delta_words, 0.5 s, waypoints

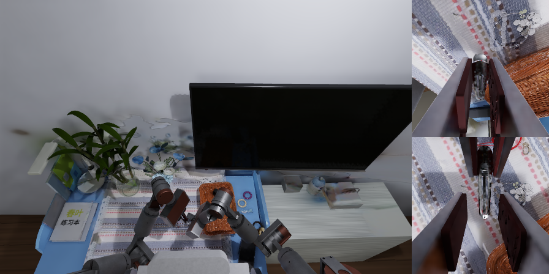R -82 1085 397, -38 91 19, 45 1 89, 23. L -120 1092 418, 30 94 -16, 45 1 89, 12. Camera 1222, -1 75 67, 100 1 0

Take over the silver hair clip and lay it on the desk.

R left 3 down 7 away 3 tipaway 1 close 1 L up 2 away 2 tipaway 0 close 5
